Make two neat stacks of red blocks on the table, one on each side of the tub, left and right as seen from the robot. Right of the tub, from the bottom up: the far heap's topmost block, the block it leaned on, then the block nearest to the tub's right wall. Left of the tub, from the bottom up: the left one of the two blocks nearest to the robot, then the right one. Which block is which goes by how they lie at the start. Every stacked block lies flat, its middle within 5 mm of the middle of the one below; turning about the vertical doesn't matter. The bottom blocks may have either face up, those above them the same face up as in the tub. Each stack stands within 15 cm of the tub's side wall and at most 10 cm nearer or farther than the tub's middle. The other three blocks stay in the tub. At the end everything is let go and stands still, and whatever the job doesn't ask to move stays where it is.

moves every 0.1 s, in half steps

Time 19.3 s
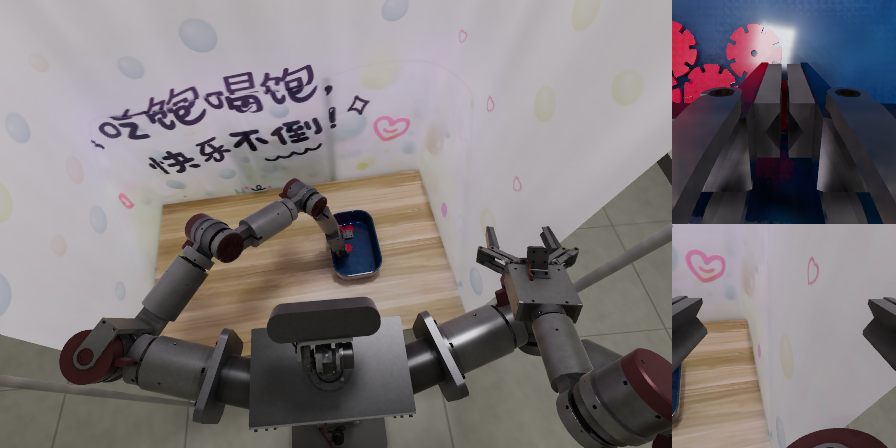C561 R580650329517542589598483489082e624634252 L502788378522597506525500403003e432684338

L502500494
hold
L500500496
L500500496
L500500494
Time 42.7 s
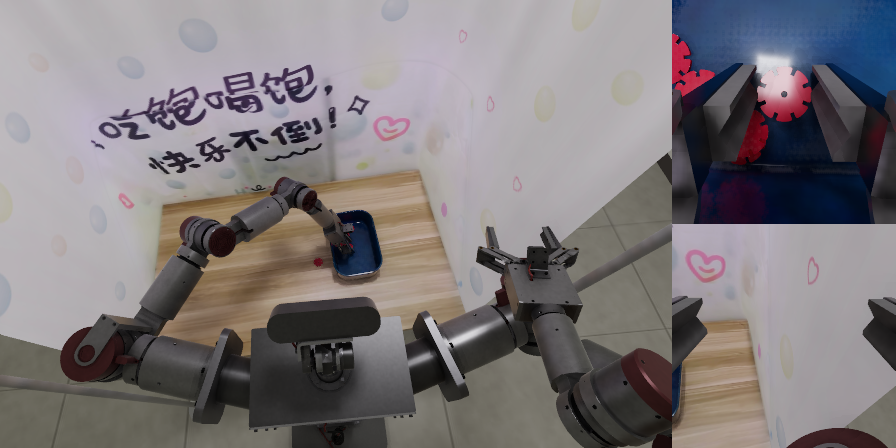C561 R580650329517542589598483489082e624634252 L507786384534594506519499402031e426685343

L500438504
L500420502
L484406495
L467406487
L438430477
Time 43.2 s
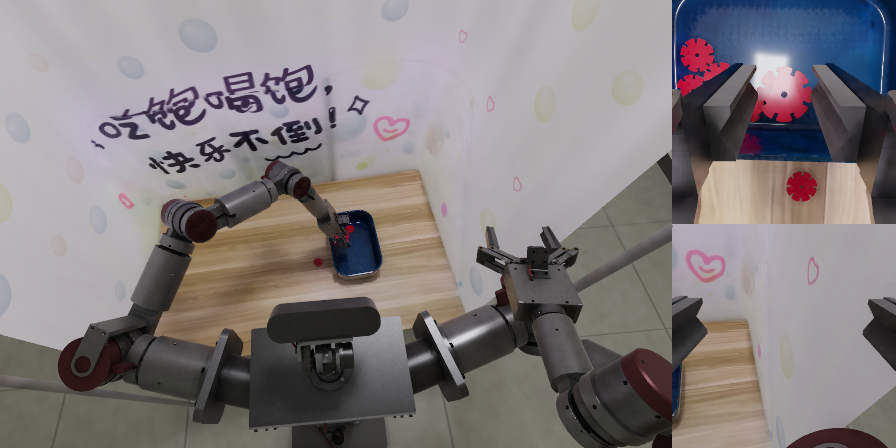C561 R580650329517542589598483489082e624634252 L503768381534594505519498402031e420669344

L417462463
L417500465e405446514
L426526470502498498500e423472514
L451556480
L478568494
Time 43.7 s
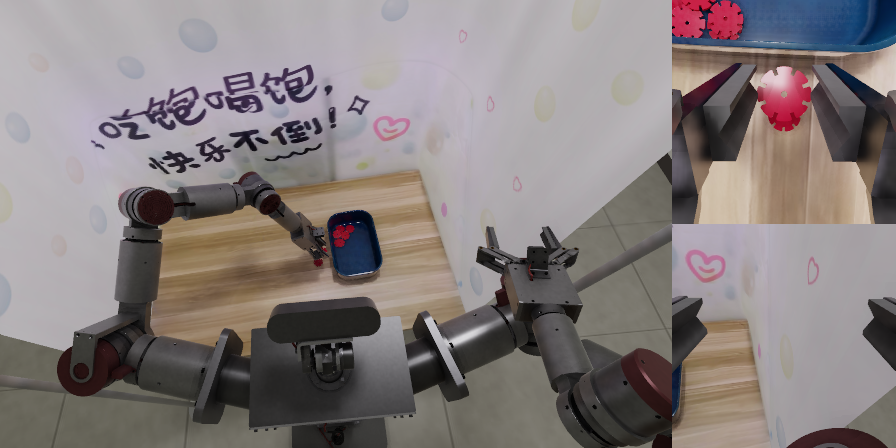C561 R580650329517542589598483489082e624634252 L485772373534594507520500402031e401658347

L492566495
L496556496
L498540498
L500530498e514506499
L500514500e512498497
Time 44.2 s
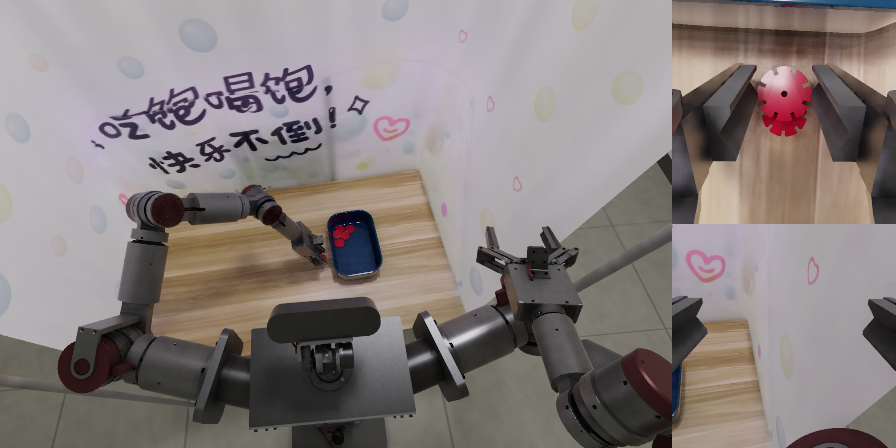C561 R580650329517542589598483489082e624634252 L484784372534594506520499402031e403664349

hold
hold
hold
L494504500
L488508497
L486514495
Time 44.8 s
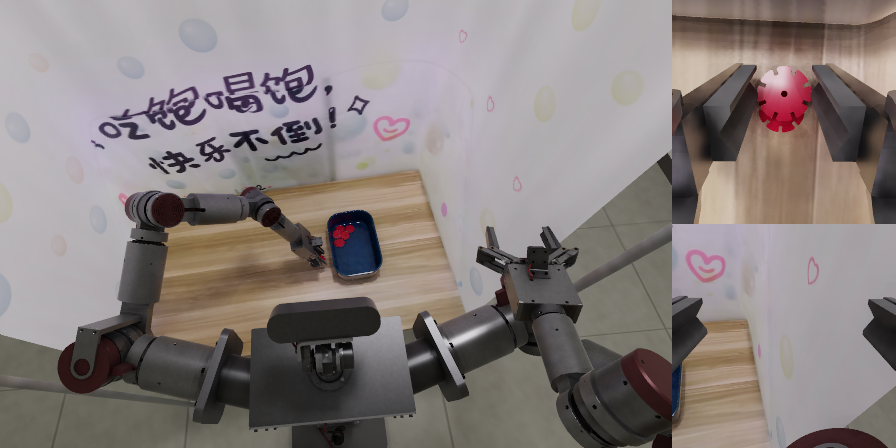C561 R580650329517542589598483489082e624634252 L483785371534594506520499402031e403664349

L486516497
L490516499
L494514500500498500500
L498510498e508496497
L498508498e508496497
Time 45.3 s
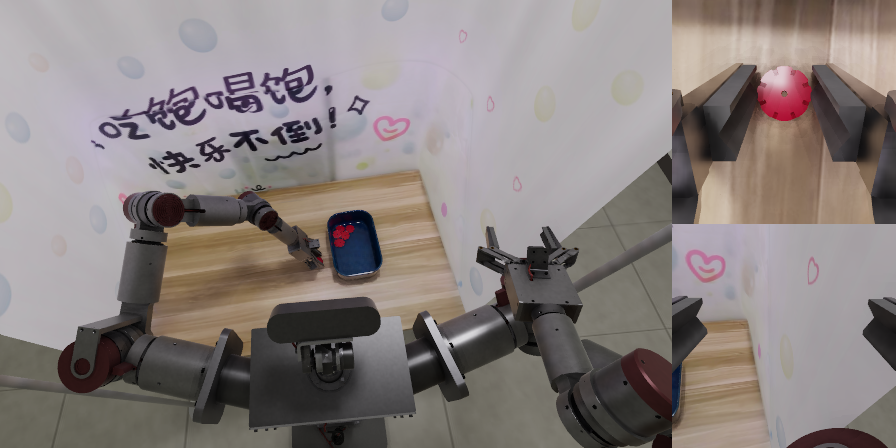C561 R580650329517542589598483489082e624634252 L481789371534594507521499402031e403665349

L500504500
L500504500
L500502500500500500515
L500502500500500500515
L500500500500500500510
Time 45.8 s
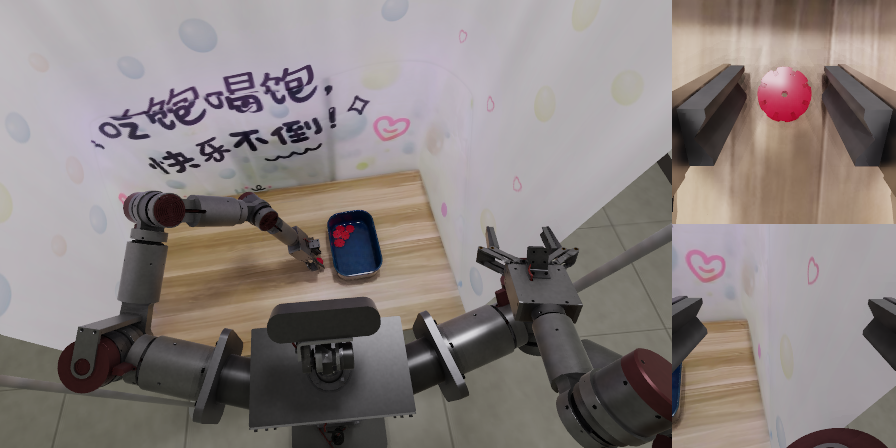C561 R580650329517542589598483489082e624634252 L481789371534594507521499402044e403664349

hold
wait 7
L500480500
L500458500
L507420509504500498500
L513396517
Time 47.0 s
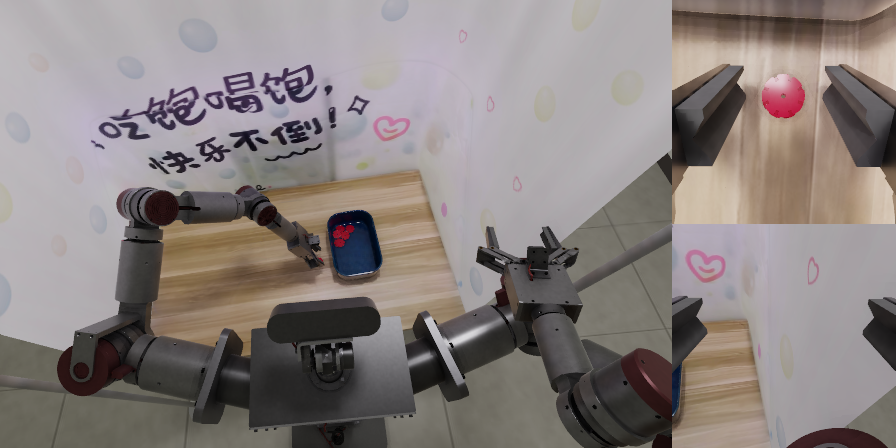C561 R580650329517542589598483489082e624634252 L481778371534594507520500402044e403659347

L542410552508502497481
L568438580512502495481
L579478585510502497487
L583500587510502497500
L573536570508502497500
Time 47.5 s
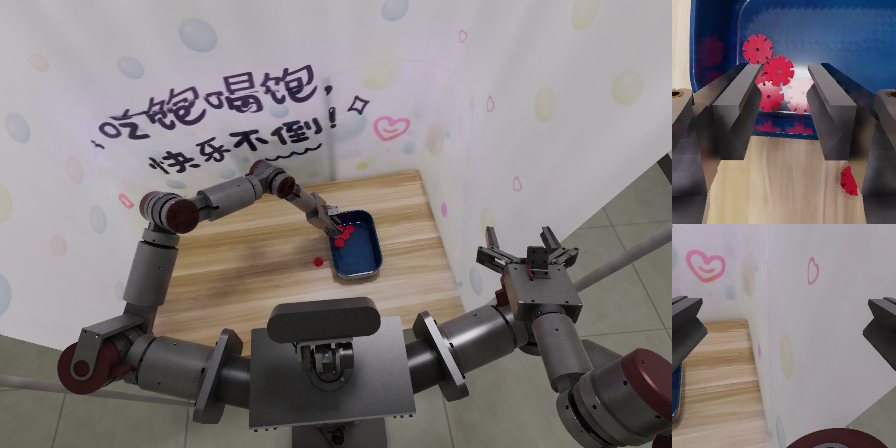C561 R580650329517542589598483489082e624634252 L499767394538591517520510402026e413665345

L562560557506502497500
L534578525
L514582499502500500500
L502558496
L500540498
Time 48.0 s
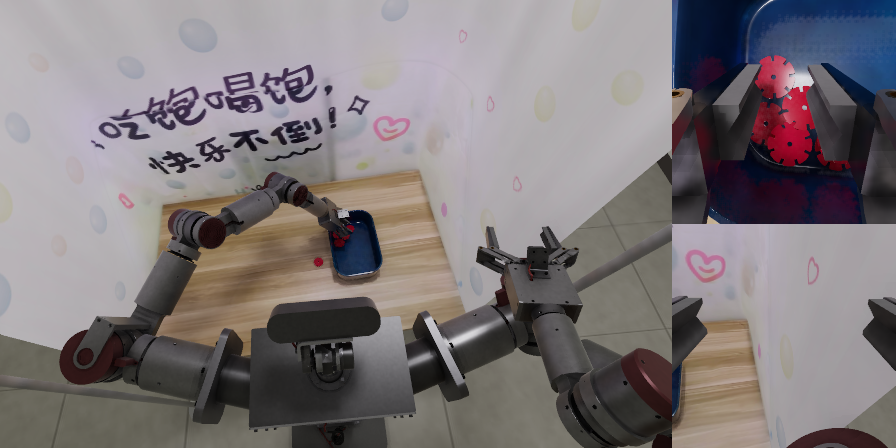C561 R580650329517542589598483489082e624634252 L505781399539590520519513403026e421681345

L500520500e498524502
L500508498
hold
hold
hold
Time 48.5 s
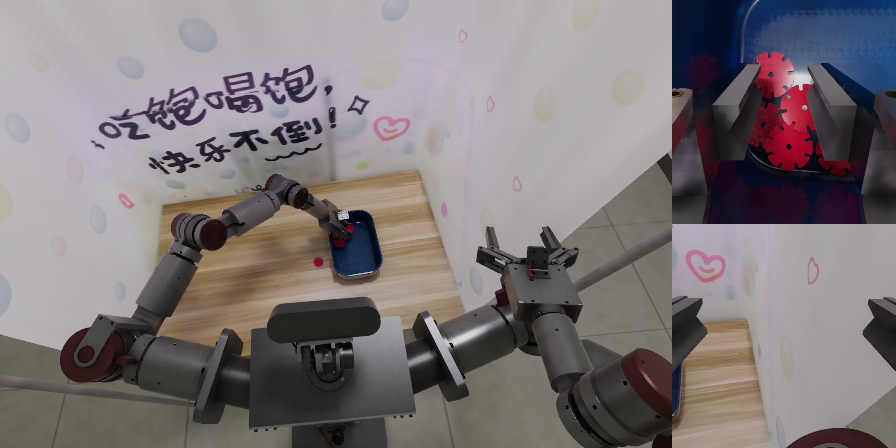C561 R580650329517542589598483489082e624634252 L506784399539590520519513403026e421685345

L498502500498500500480
L498504500498500500480
L500506498500500500489
L500506498
hold
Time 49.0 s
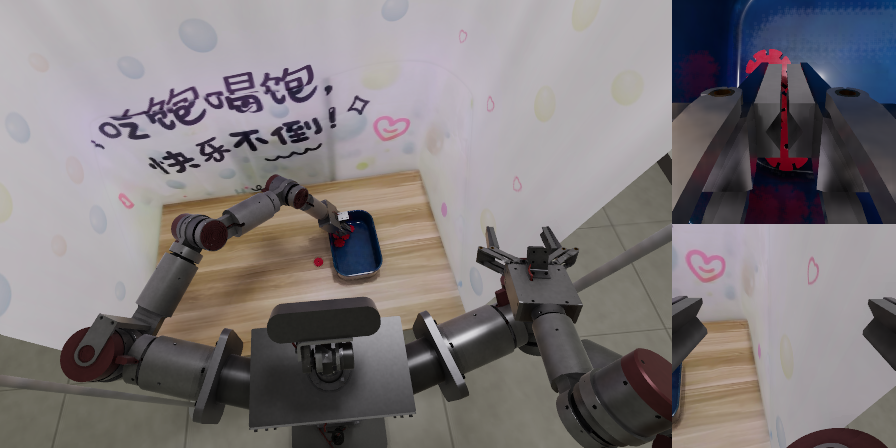C561 R580650329517542589598483489082e624634252 L505785399539590519519513403003e421685345

L498502500
L498504500
L500504500
L500504502
L500506500
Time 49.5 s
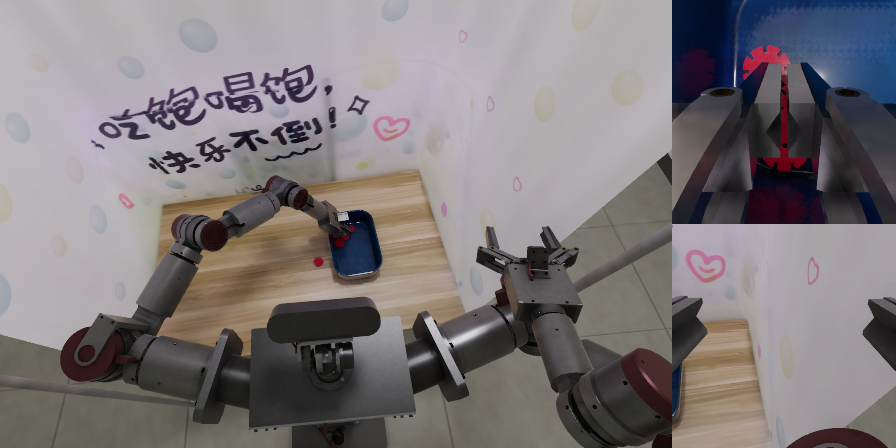C561 R580650329517542589598483489082e624634252 L505786399539590519519512403003e421686345

L500506500
hold
hold
L500502500
L500504500
hold
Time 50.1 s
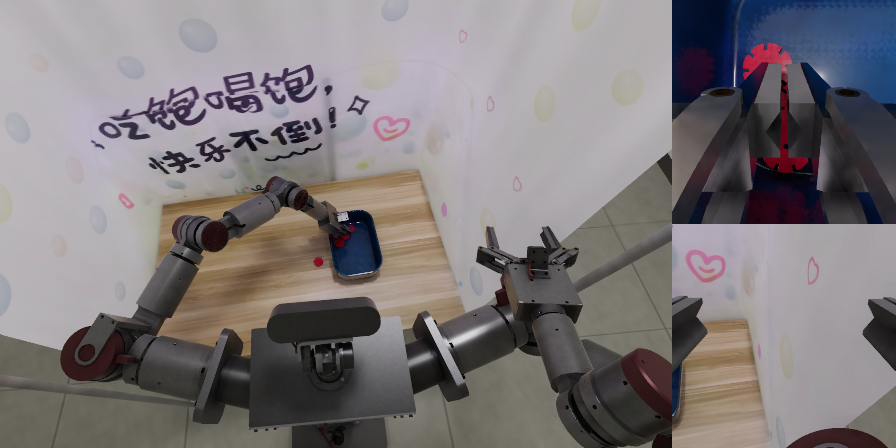C561 R580650329517542589598483489082e624634252 L505787399539590519519513403003e421687345

L500502500
L500502500
L500504500
hold
L500500500
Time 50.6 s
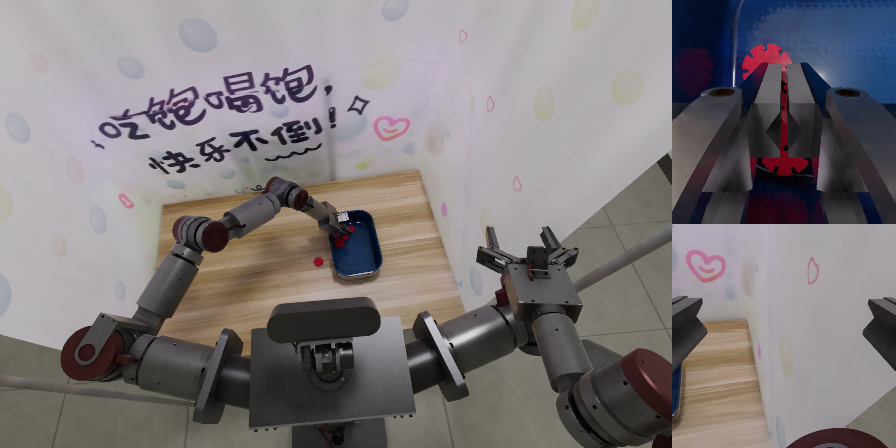C561 R580650329517542589598483489082e624634252 L505787399539590519519512403003e422687345

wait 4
L504500498
L506500497
L506504497
L506504497
L506504497
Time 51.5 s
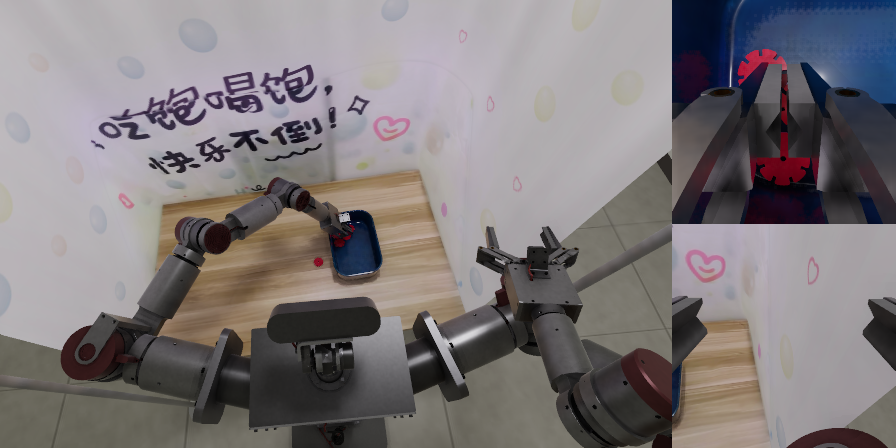C561 R580650329517542589598483489082e624634252 L507788399539590520519513403003e423688345

L506502497
L506502497
L504502496
L504502498
L504500498
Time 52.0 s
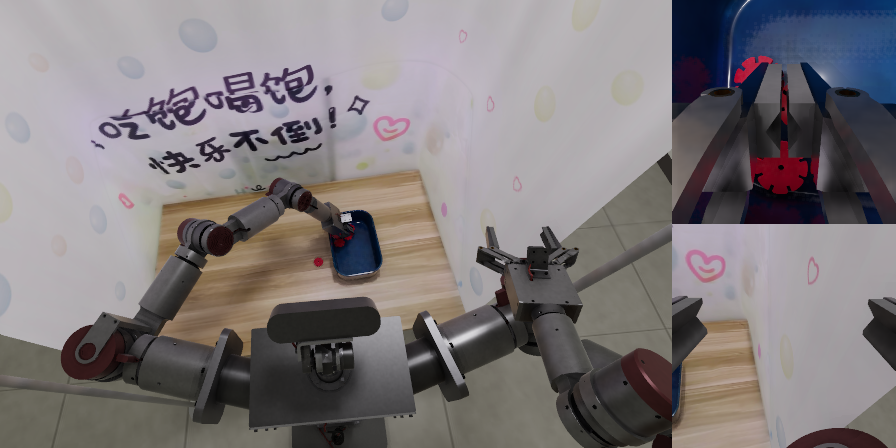C561 R580650329517542589598483489082e624634252 L508788399539590520519513403003e424689344

L504502496
L504500498
L504500496
L504500496
L504500498
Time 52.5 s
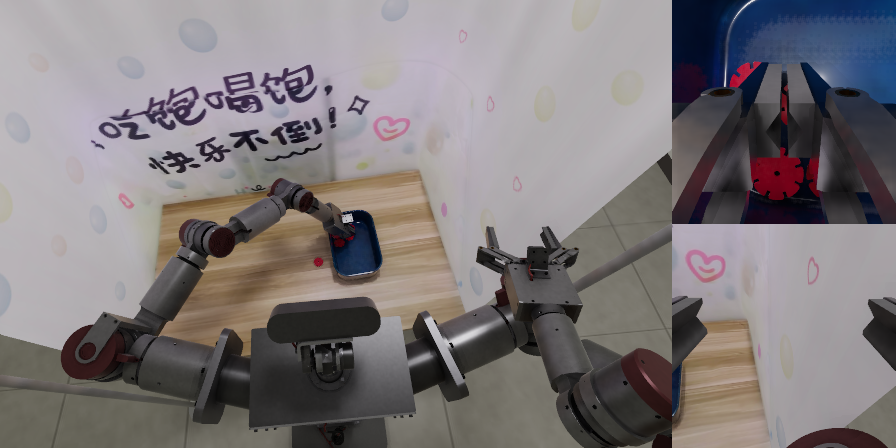C561 R580650329517542589598483489082e624634252 L509788398539590520519513403003e425690343

L504500498
L504502496
L504502496
L504500498
hold
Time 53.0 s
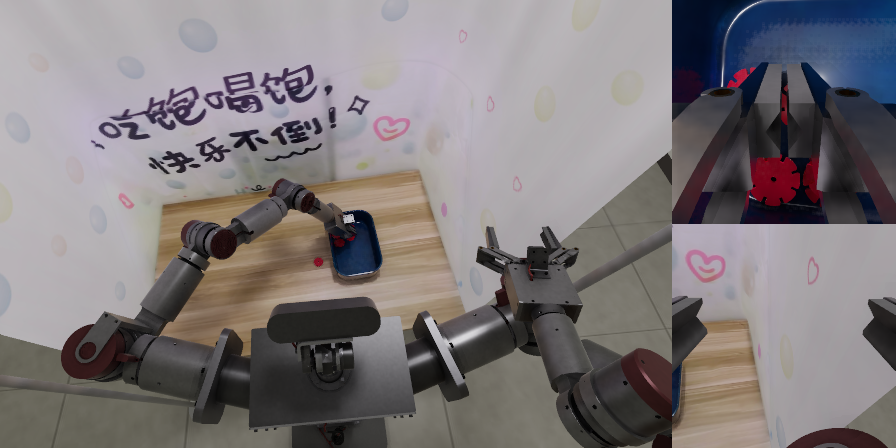C561 R580650329517542589598483489082e624634252 L510788398539590520519513403003e426690343

hold
hold
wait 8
L502500496
L506500495
L509500493
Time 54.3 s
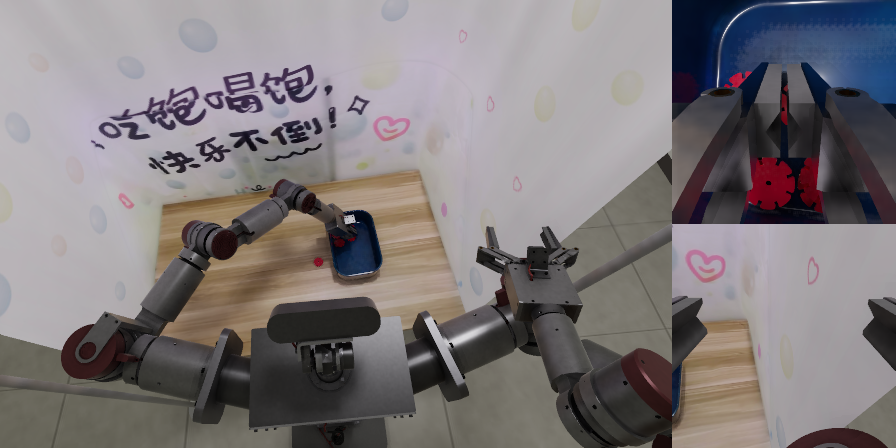C561 R580650329517542589598483489082e624634252 L511788397539590520519513403003e426691342

L509500493
L506500495
L504500496
L504500496
L504500496
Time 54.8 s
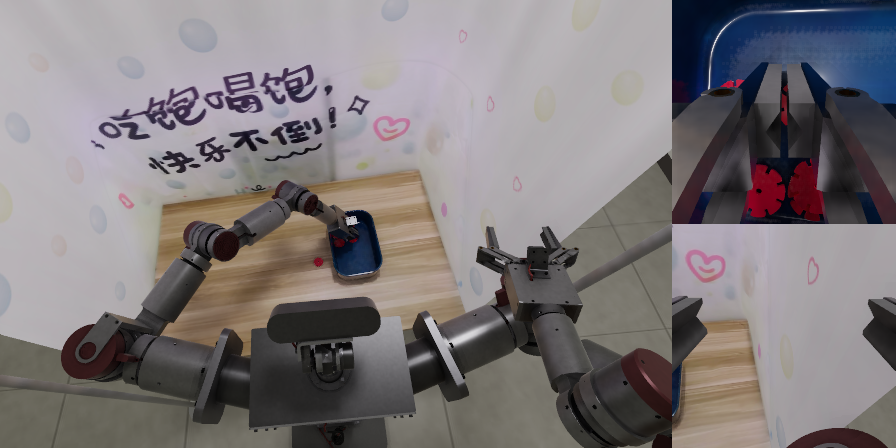C561 R580650329517542589598483489082e624634252 L512788396539590520519513403003e427691342

L504500496
L504500496
L504500496
L504500496
L504500496
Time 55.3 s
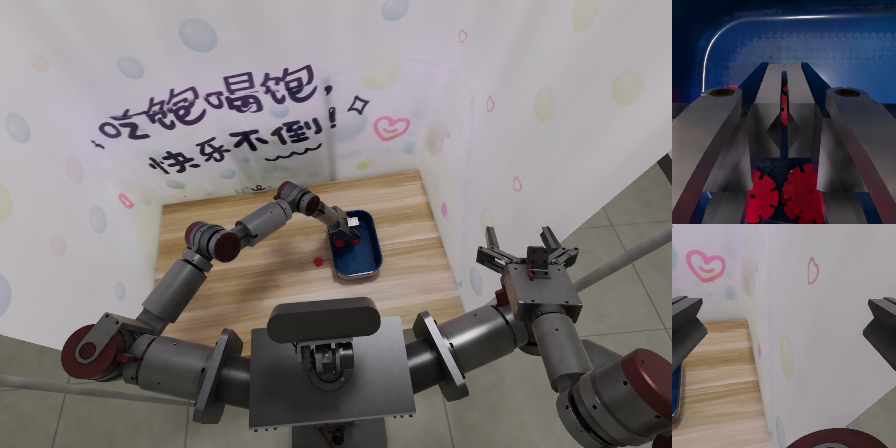C561 R580650329517542589598483489082e624634252 L513788395539590520519513403003e428691341

L502500496
L502500496
L504498496
L504498498
L504500496
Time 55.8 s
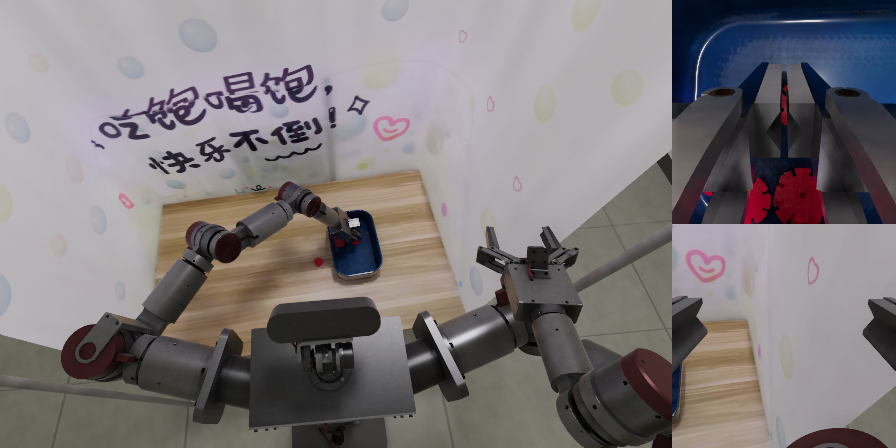C561 R580650329517542589598483489082e624634252 L514788394539590520519513403003e429691341

L502502496
L502500496
L504500496
hold
hold
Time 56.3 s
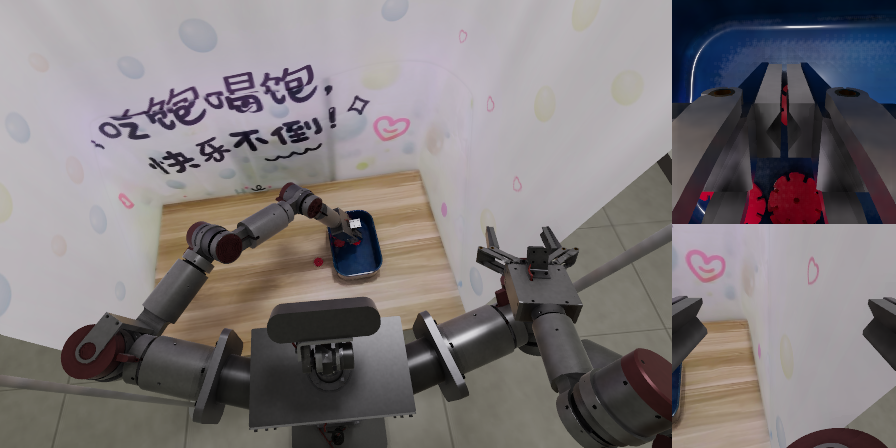C561 R580650329517542589598483489082e624634252 L515788394540590520519513403003e429691340

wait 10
L500492500
L500486500
L498482500498502494520
L498478498499502486520
L496484500498502474530
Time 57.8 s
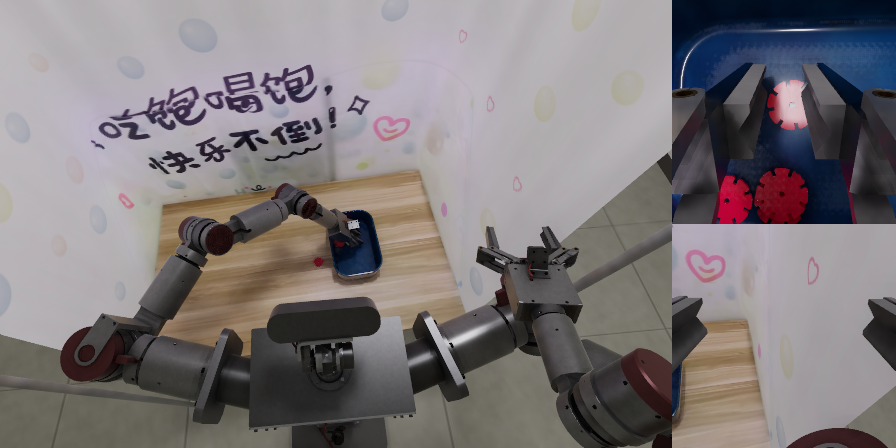C561 R580650329517542589598483489082e624634252 L515786391543588517518510402020e425686343

L496494500495504465519
L488504499493502463511
L486508497491500463500
L488508497492500471500
L488512499494498479500
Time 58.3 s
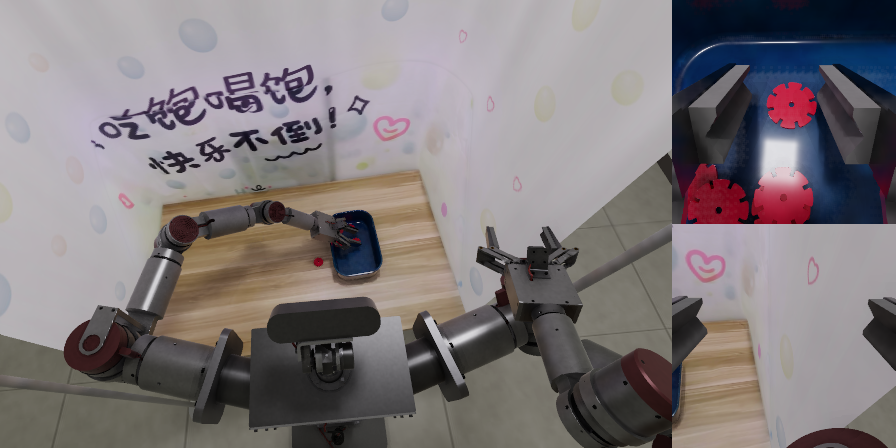C561 R580650329517542589598483489082e624634252 L514785391570571512515502401038e399697352

L494508500497500490500
L496506498
hold
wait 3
L502500502
L504502502
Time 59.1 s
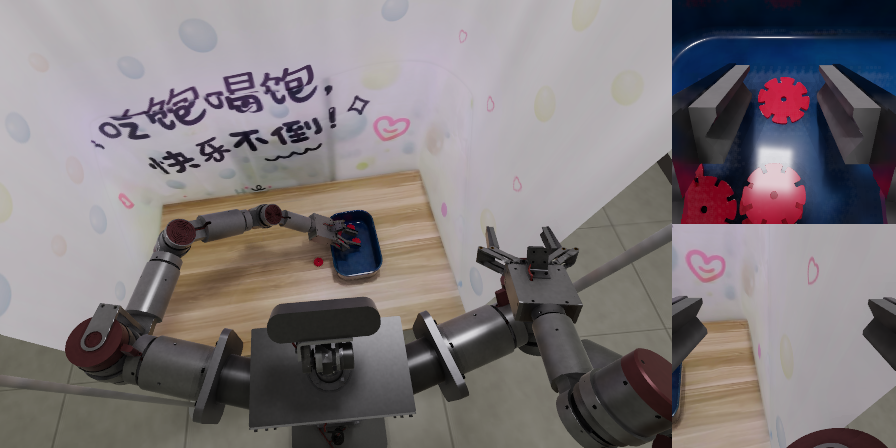C561 R580650329517542589598483489082e624634252 L513786390572569511515499401038e396701352

L504504500
L504504500
L502504500
hold
L500504500
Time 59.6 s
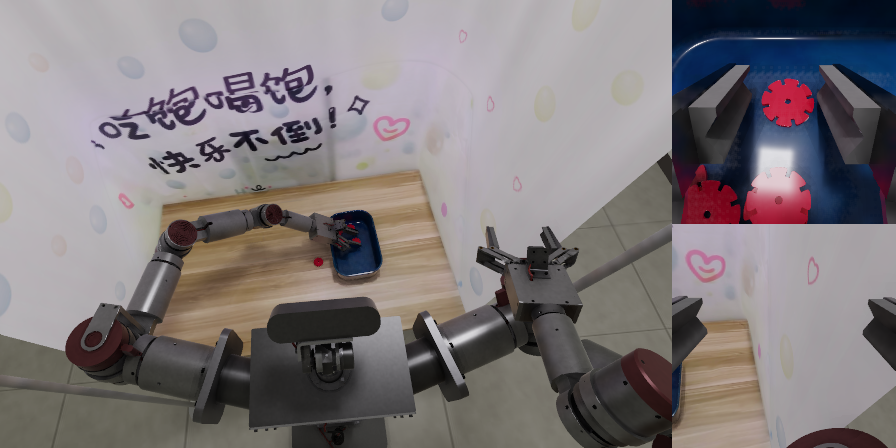C561 R580650329517542589598483489082e624634252 L514787391572569511516500401038e397702352

L500506500
L502506500
hold
L500504498
hold
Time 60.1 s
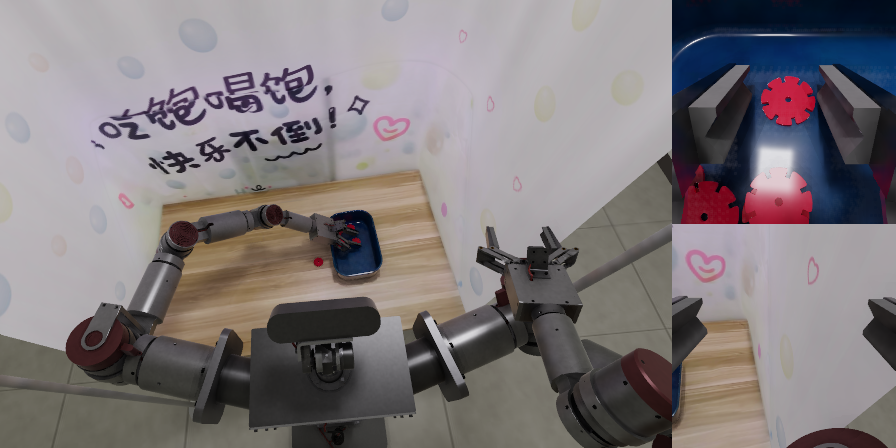C561 R580650329517542589598483489082e624634252 L514788390572569511516500401038e398703351

hold
L500502500
hold
L500504500
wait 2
L500502500
L500504500
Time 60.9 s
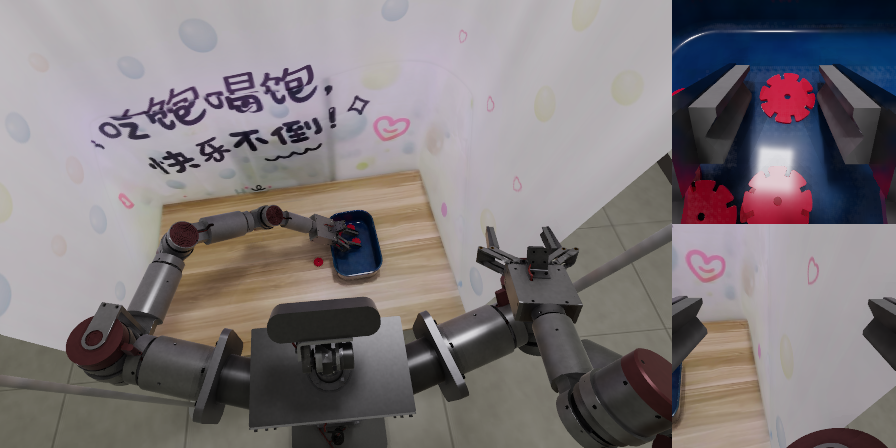C561 R580650329517542589598483489082e624634252 L514788390572569511515500401038e398703351

hold
L500500500
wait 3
L500502500500500500491
L500502500500500500491
L500500500500500500493
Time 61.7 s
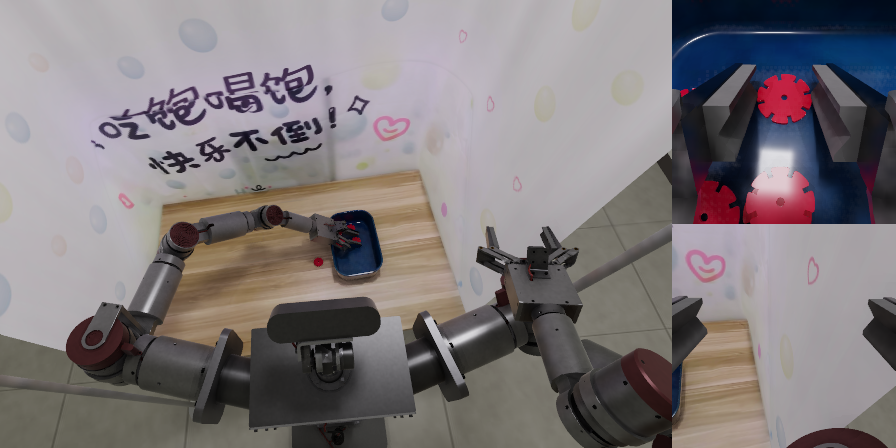C561 R580650329517542589598483489082e624634252 L514788391572569511516500401031e398704351

hold
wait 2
L500496500
L500492500
L498490502
L500488500
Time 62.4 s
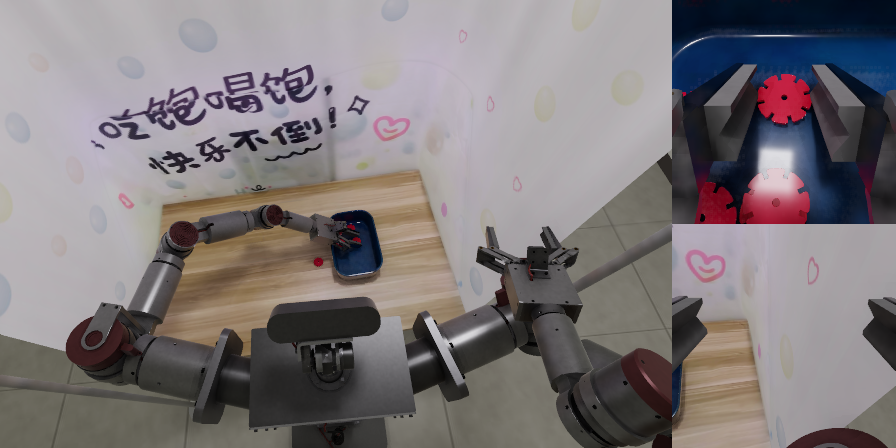C561 R580650329517542589598483489082e624634252 L514787390572569511515500401030e398703351

L500492502
L500496502
hold
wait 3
L500484500
L500470500
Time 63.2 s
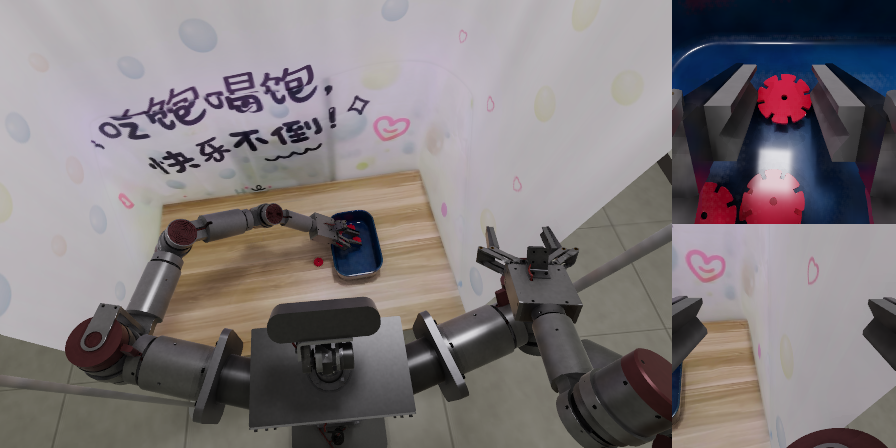C561 R580650329517542589598483489082e624634252 L514785390572569511515499401030e397700352

L502446502
L504432500
L527430490
L548436476
L567456463502502496500
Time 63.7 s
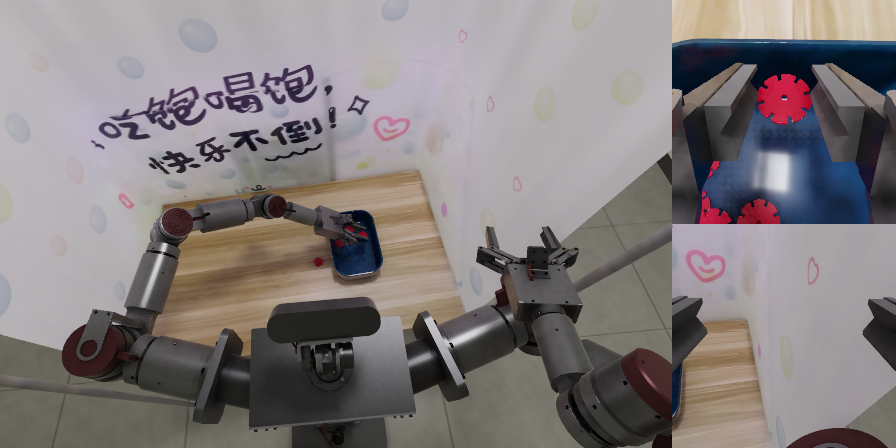C561 R580650329517542589598483489082e624634252 L521769387572568511516499401030e401688352

L578474456
L580492450
L582496449502504498500
L580502448
L580508448500502496500
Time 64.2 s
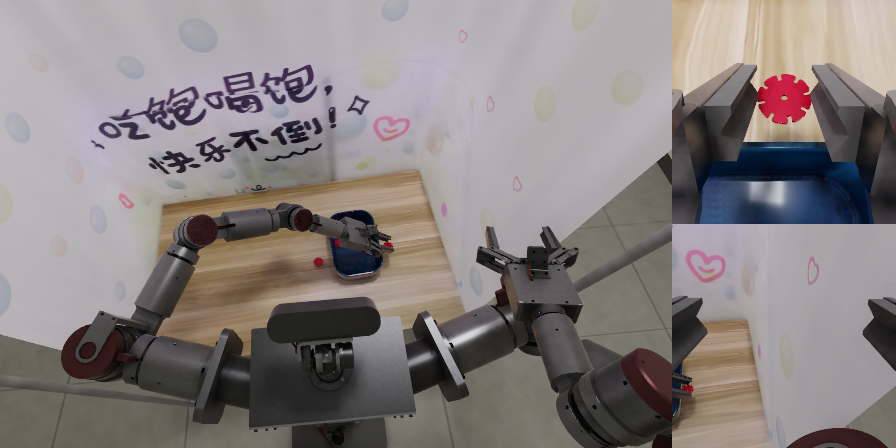C561 R580650329517542589598483489082e624634252 L539767376573567511515500401030e415687348

L576522450e561538465
L570534452
L547550464
L526562476500502498500
L509558485
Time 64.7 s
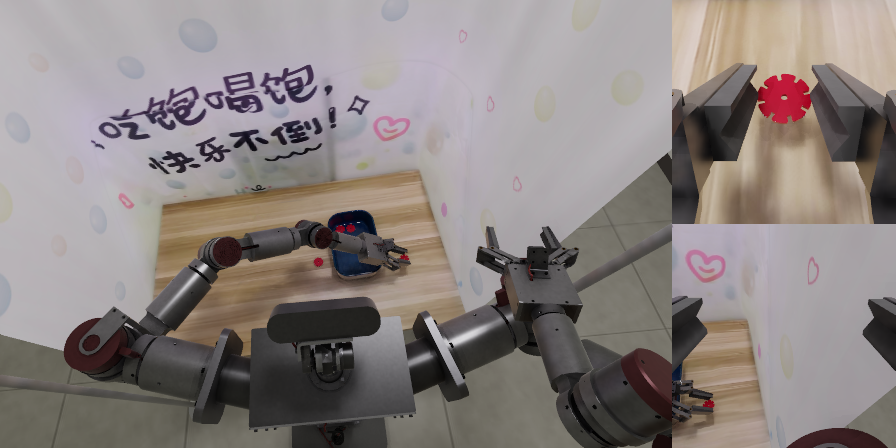C561 R580650329517542589598483489082e624634252 L553778368575565511514501401030e428700339

L501552492
L500536496
L500528494
L500518496
L500512496
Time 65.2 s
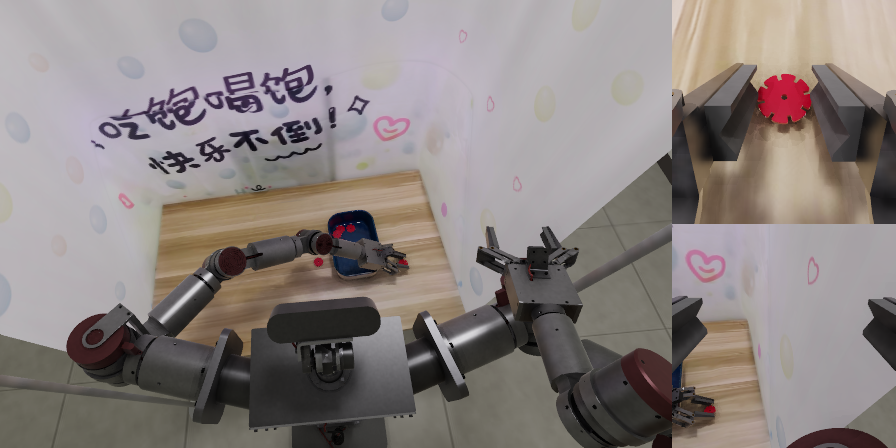C561 R580650329517542589598483489082e624634252 L553785368575565511514500401030e429707336

L500504498498500500511
L500502498498500500511
L500500498500502500508
hold
hold
